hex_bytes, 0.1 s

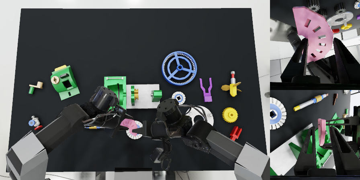R 5 669 -63, -78 62 -12, -63 -76 18, 21. L -25 689 -34, 64 75 -16, 43 -18 89, 35. Camera 853, 0 99 14, 100 0 0

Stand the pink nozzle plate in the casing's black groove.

7FF7FA82A817805800CA0800800800800800800FFF
